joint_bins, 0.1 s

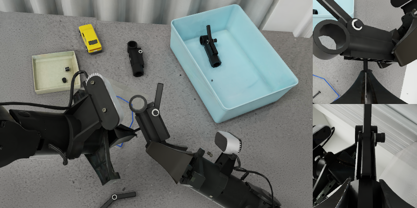R joints 22 59 -21 -44 -62 98, 191 -59 239, 42 87 25, 56 -3 -83, 30. L joints -46 73 -81 -22 55 29, 208 -3 253, 29 -70 -65, -93 -38 0, 0. Camera 0 -3 714, 50 -10 -86, -2 -99 11

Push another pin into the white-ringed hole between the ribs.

128 129 128 128 127 127 0 128 129 127 128 128 128 0
